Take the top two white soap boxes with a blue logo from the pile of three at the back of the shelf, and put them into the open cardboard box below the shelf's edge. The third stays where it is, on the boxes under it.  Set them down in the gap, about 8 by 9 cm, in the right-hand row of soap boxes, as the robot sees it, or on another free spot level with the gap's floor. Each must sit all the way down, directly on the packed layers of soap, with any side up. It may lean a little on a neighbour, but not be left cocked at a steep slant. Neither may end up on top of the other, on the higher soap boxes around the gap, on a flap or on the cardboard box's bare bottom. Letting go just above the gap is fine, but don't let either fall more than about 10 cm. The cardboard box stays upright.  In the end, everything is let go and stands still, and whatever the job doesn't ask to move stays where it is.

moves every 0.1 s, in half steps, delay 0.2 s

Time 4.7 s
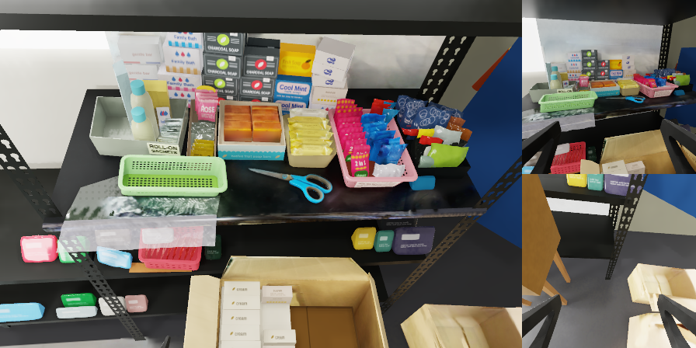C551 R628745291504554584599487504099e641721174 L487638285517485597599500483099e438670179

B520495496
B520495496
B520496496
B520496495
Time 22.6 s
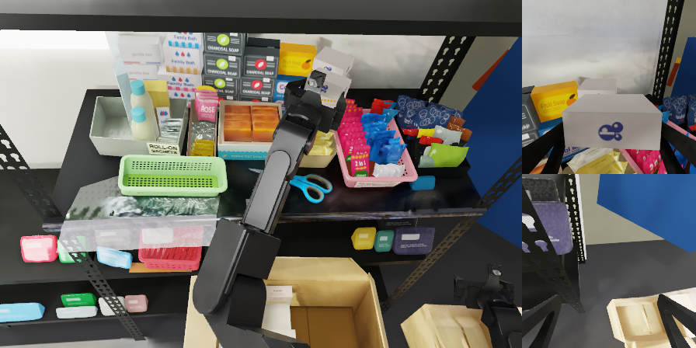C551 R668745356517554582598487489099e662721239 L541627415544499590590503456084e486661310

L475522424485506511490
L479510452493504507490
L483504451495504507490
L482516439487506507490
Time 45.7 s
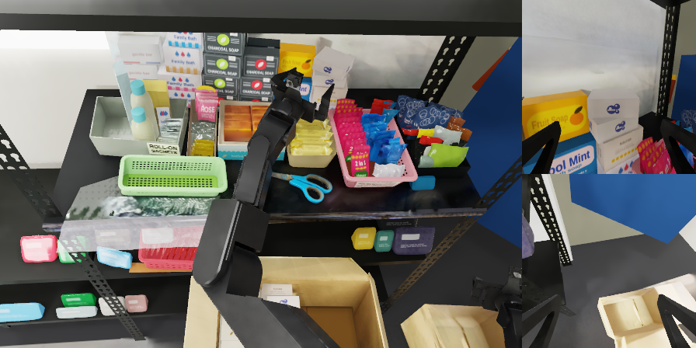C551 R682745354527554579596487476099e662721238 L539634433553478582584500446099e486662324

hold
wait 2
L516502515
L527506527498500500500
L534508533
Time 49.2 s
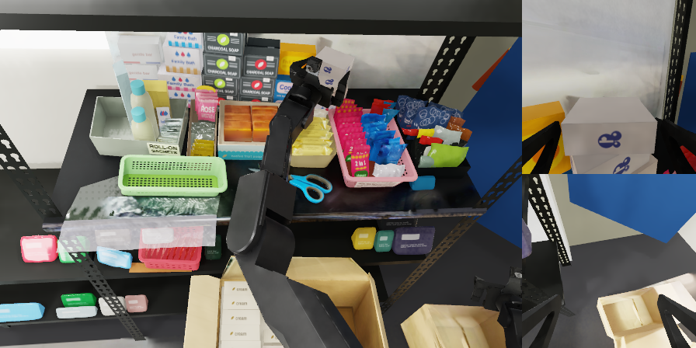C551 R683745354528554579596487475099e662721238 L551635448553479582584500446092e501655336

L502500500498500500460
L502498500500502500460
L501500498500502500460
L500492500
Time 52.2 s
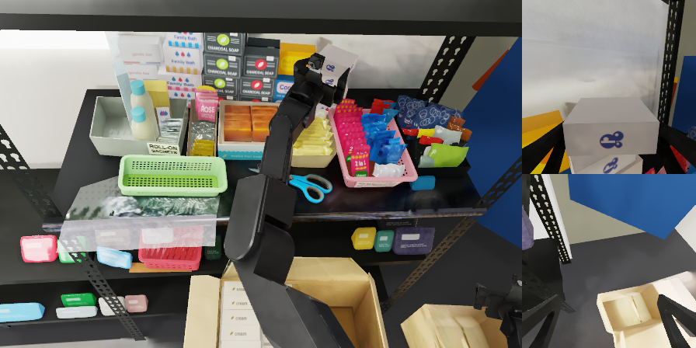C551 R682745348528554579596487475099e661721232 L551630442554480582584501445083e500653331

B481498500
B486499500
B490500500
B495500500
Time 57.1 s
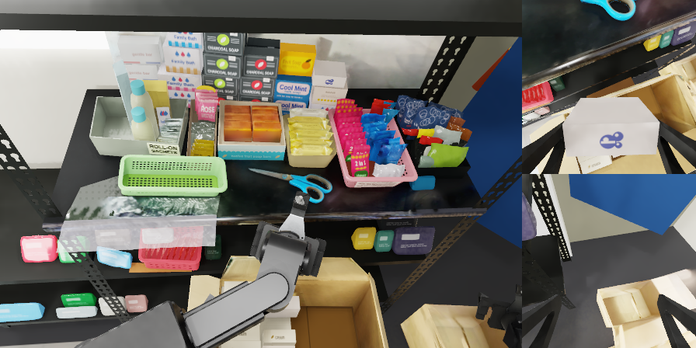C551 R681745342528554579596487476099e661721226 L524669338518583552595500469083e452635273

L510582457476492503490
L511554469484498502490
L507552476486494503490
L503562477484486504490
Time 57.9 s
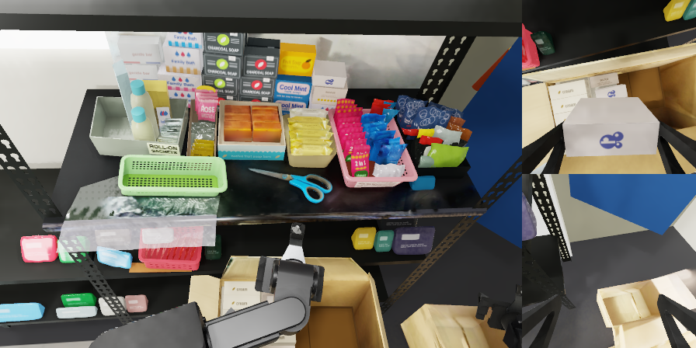C551 R681745342528554579596487476099e661721226 L525690329508592538599499483083e456645280

L512572481484488502490
L511548493492492500490
L499542494490490502490
L494546493489488505490
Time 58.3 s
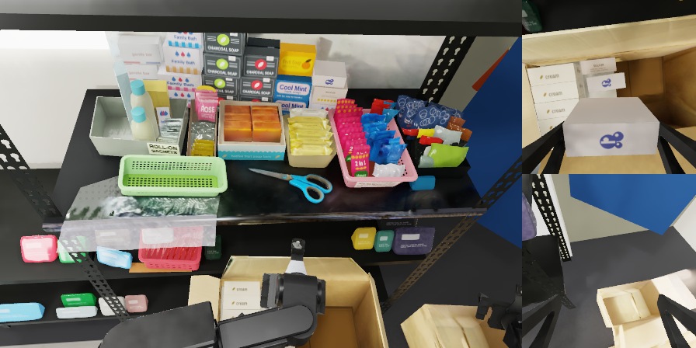C551 R681745342528554579596487476099e661721226 L527700325506595531599497490083e459650285

L500550490488490503490
L500544492490492502490
L496536493493492504490
L497530497495494503490
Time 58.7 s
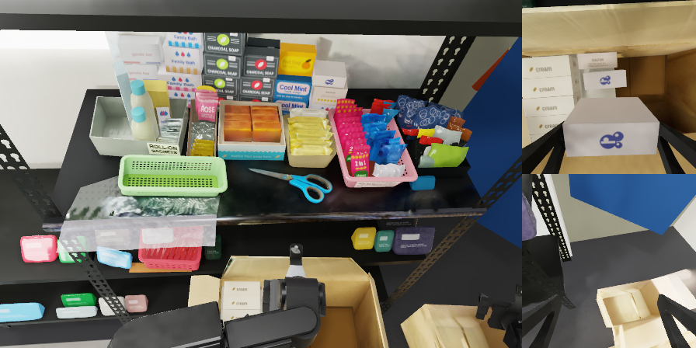C551 R681745342528554579596487476099e661721226 L528706324504596528600497496083e461654287

L497528497492496502490
L495530495492494502490
L495530495493494504490
L499528494495494503490e509506510
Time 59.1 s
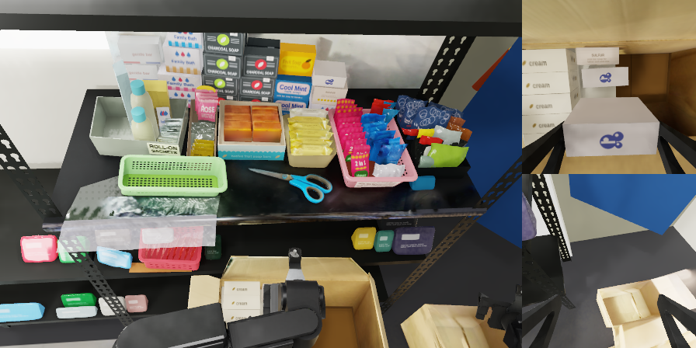C551 R681745342528554579596487476099e661721226 L528710323503597525600498499083e462657288

L498520499497496503490
L497508503
L497500513
L496500511
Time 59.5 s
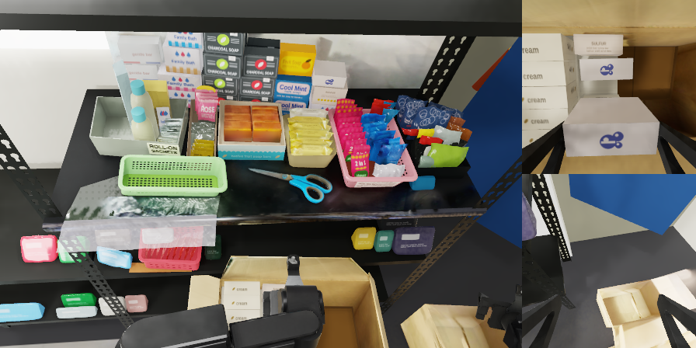C551 R681745342528554579596487476099e661721226 L528714320501598521600498501083e463658289

L496500511
L496500511
L498502509
L499502504
hold
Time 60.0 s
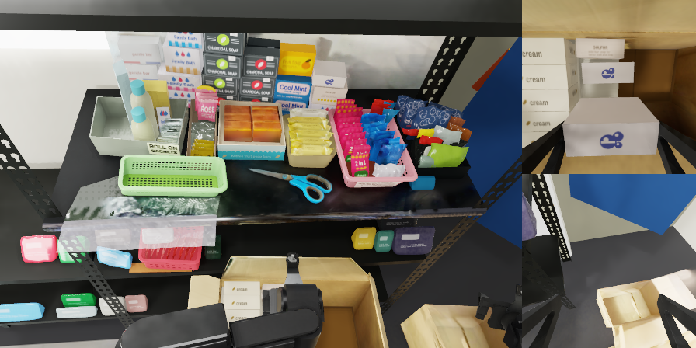C551 R681745342528554579596487476099e661721226 L528714322501597522600499502083e463658289

hold
hold
L501502504
L500506508
L499510513
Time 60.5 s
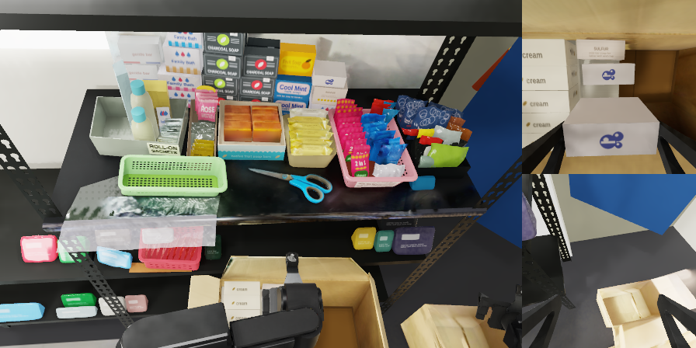C551 R681745342528554579596487476099e661721226 L527714322501597522600499502083e463658289

L497508507
L498510500
L499514496
L499518494
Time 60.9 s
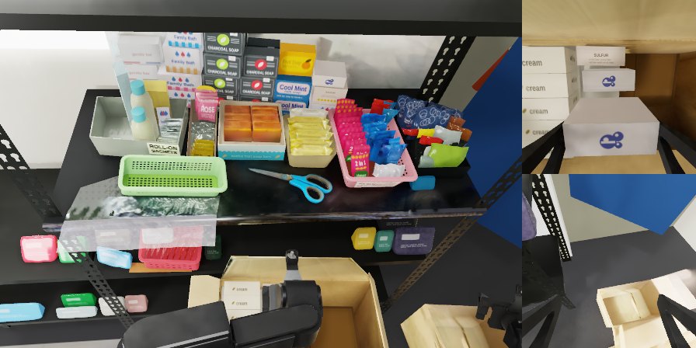C551 R681745342528554579596487476099e661721226 L527715325500597524600499502083e463659289

L497522488
L498522490
L500522490
L498522490
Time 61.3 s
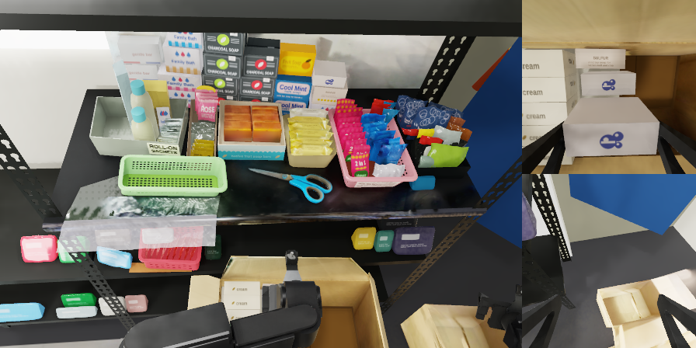C551 R681745342528554579596487476099e661721226 L528718325501597525600499502083e464660289

L498522490
L498518490
L498520490
L500500500500500500490
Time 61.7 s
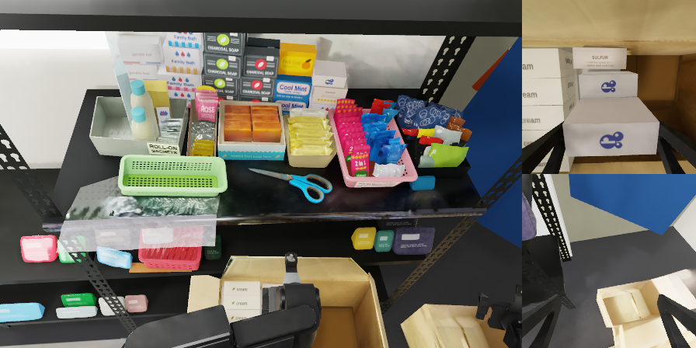C551 R681745342528554579596487476099e661721226 L528720325501597525600499502083e464662288

L500500500
hold
hold
hold
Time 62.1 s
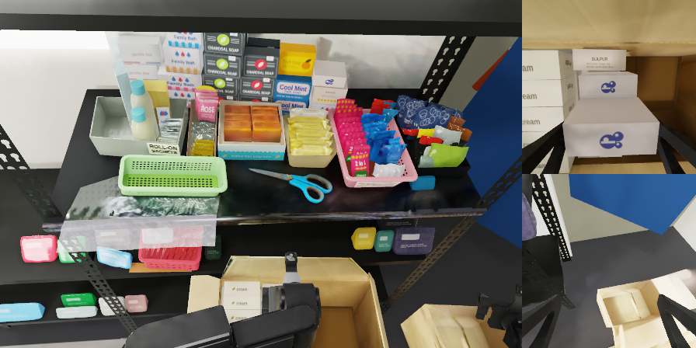C551 R681745342528554579596487476099e661721226 L528720326501597525600499502083e464662288

hold
L501496496
L501492494
L499494488498500499490
L499494486494500499490
L498496484494500499490
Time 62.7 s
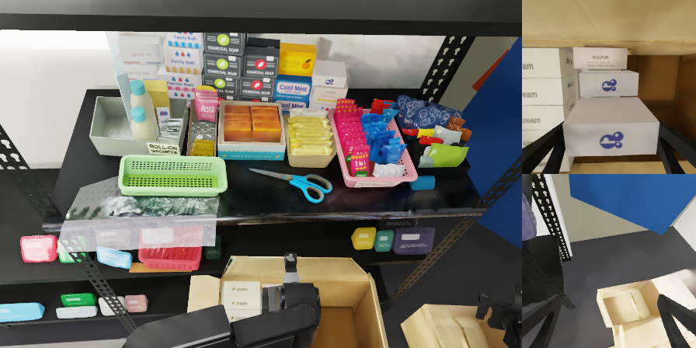C551 R681745342528554579596487476099e661721226 L527720325500597524600499502083e464662288

L501494494
L501492496
L501494496
L501494496
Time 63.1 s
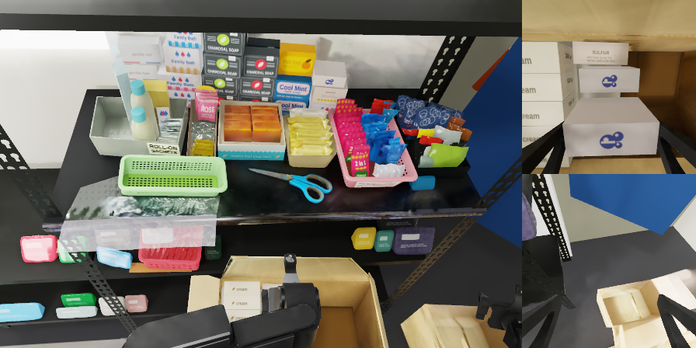C551 R681745342528554579596487476099e661721226 L527721324500598521600499503083e464662288

L501494494
L501494496
L499496496
L496496499
L498498499
hold
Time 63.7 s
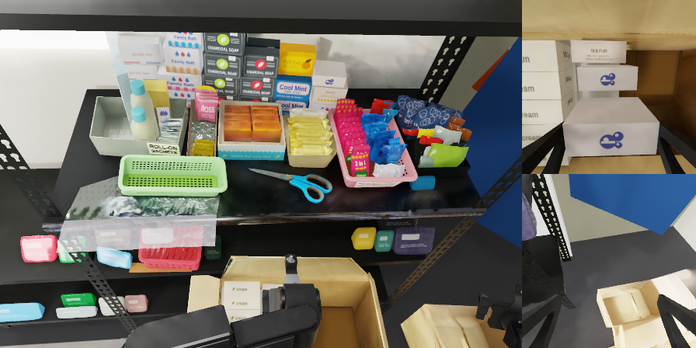C551 R681745342528554579596487476099e661721226 L528720324501598521600499502083e464662288

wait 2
L500502502
L500506502
L501510504
L499516502
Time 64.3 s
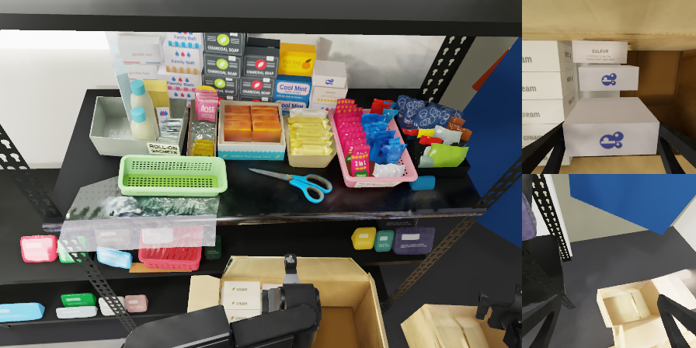C551 R681745342528554579596487476099e661721226 L528720324501598522600499502083e464661288

L498520500
L496522501
L498524500
L500524500
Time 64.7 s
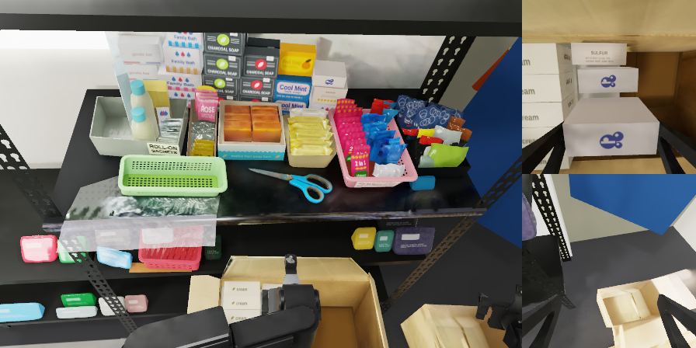C551 R681745342528554579596487476099e661721226 L528721324501597523600498501083e464662287

L500520498
L500520500
L500524500
L500526500e504524489
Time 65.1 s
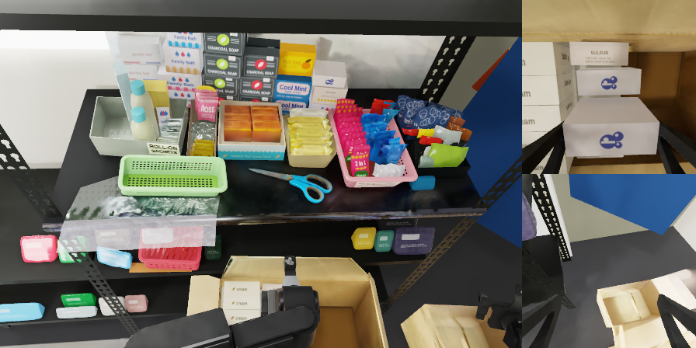C551 R681745342528554579596487476099e661721226 L527723324501597523600499501083e464663287

L498526499e503524487
L498524500
L498522499
L500524500
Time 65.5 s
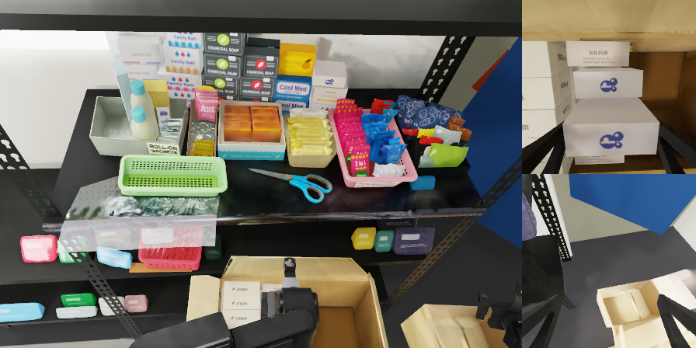C551 R681745342528554579596487476099e661721226 L528726324501597523600498501083e464666285

L500528498
L500528498
L498526499
L500520498
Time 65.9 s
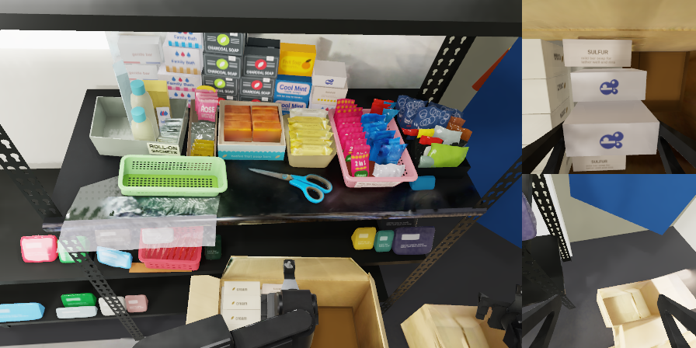C551 R681745342528554579596487476099e661721226 L528728324501597523600498501083e464667285

L500520498
L500522500
L500528498
L499528496
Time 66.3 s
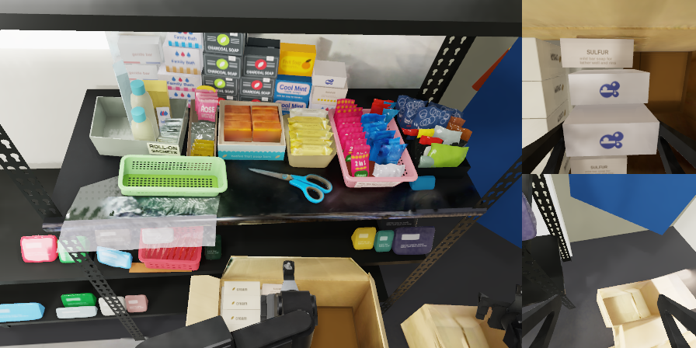C551 R681745342528554579596487476099e661721226 L528730325501597523600498501083e465669284

L499522496
L498520499
L498522500
L500526498
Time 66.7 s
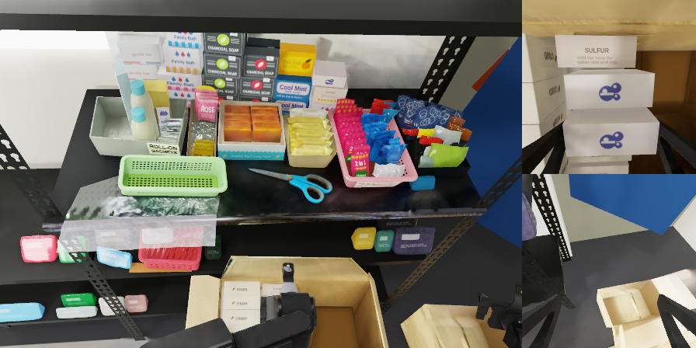C551 R681745342528554579596487476099e661721226 L528733325501597523600499501083e465670284

L499524496
L499518496
L498512499
L498510499
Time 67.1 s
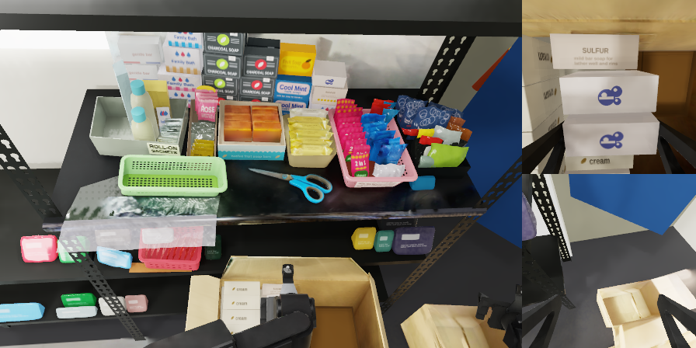C551 R681745342528554579596487476099e661721226 L528735325501597523600499501083e466671283

L500510498
L500508498
L500504498
hold
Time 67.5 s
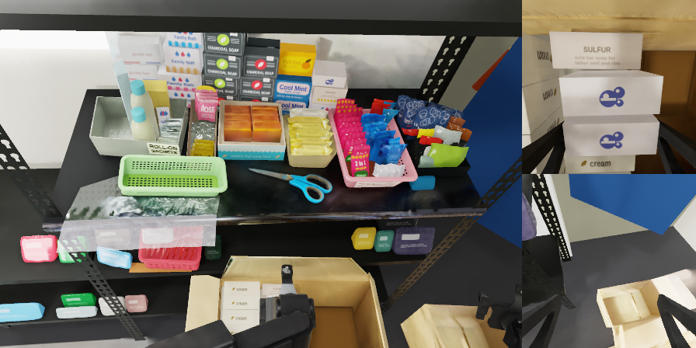C551 R681745342528554579596487476099e661721226 L527736325501597522600499502083e466672283

hold
hold
L500500498500500500514
L500500498500500500510
L500500498500502500509
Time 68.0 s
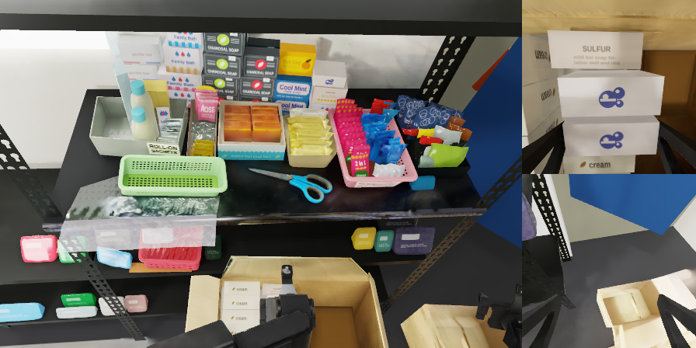C551 R681745342528554579596487476099e661721226 L527737325501598522600499502083e466672283

hold
hold
hold
L500472498
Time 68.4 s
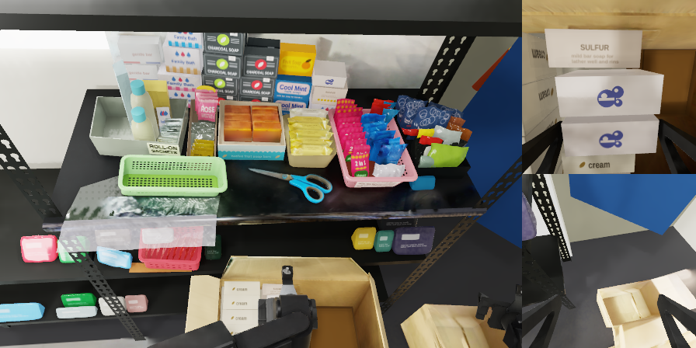C551 R681745342528554579596487476099e661721226 L528737324501598522600498501091e466672283

L499446496
L504416499508502500500
L507400504514504499500
L512392491520508499500
L511384487527508502500
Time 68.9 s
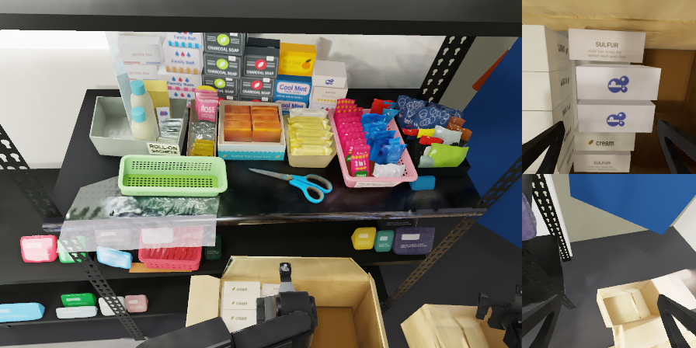C551 R681745342528554579596487476099e661721226 L526729323499598521600500505091e464668285

L517422484516510498500
L517464492507510496500
L507492494
L503492497
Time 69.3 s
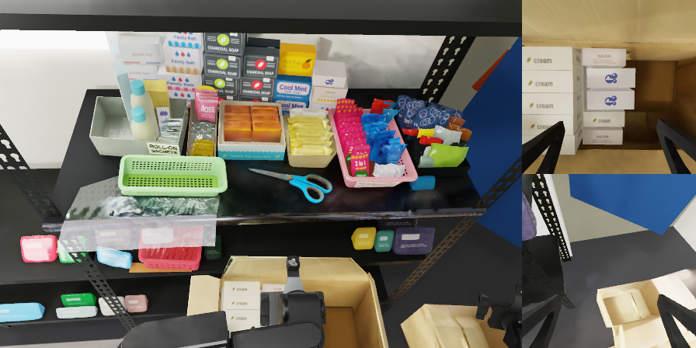C551 R681745342528554579596487476099e661721226 L527713322499594533600500503091e463660288

L503492497
L503492497
L501492498
L500494500
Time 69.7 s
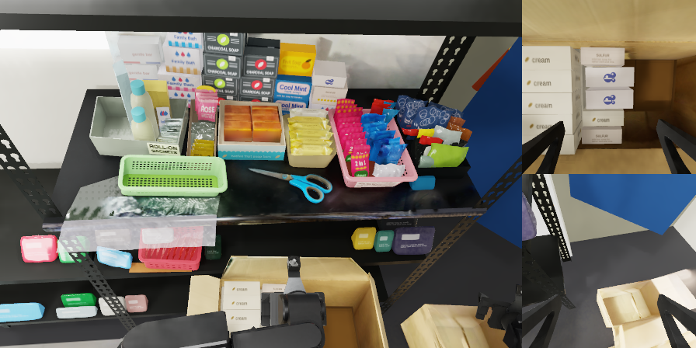C551 R681745342528554579596487476099e661721226 L527713322499594533600500502091e463660288

L500496500
hold
hold
hold
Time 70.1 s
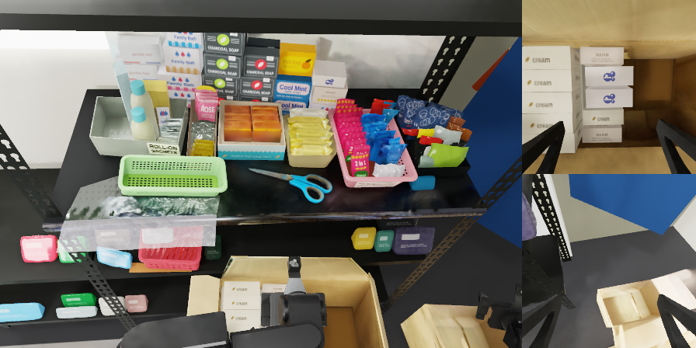C551 R681745342528554579596487476099e661721226 L527712321500594533600500501091e463659288

hold
hold
hold
hold
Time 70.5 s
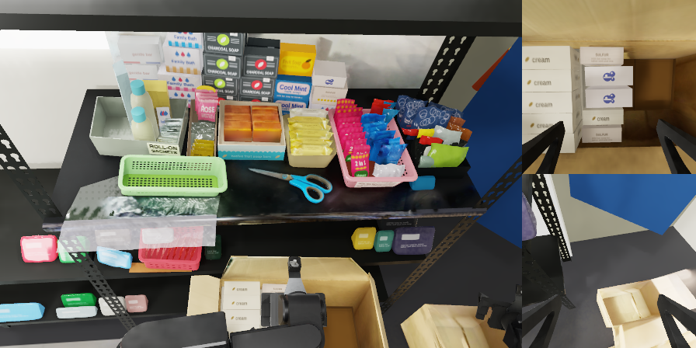C551 R681745342528554579596487476099e661721226 L527712321500594533600500501091e463659288

hold
hold
hold
hold
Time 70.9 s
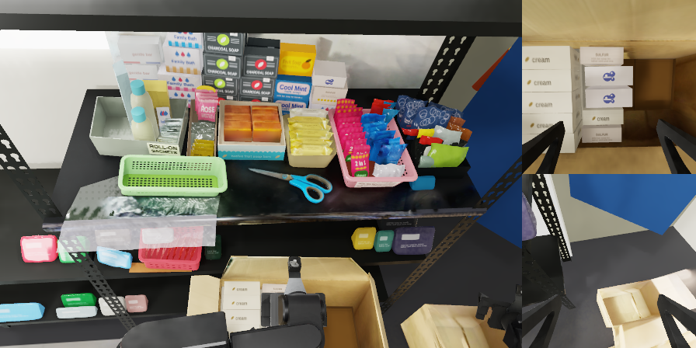C551 R681745342528554579596487476099e661721226 L527712321500594533600500501091e463659288

hold
hold
hold
hold
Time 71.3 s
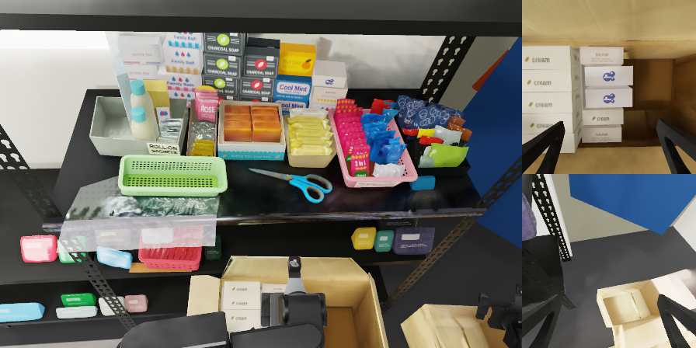C551 R681745342528554579596487476099e661721226 L527712321500594533600500501091e463659288

done
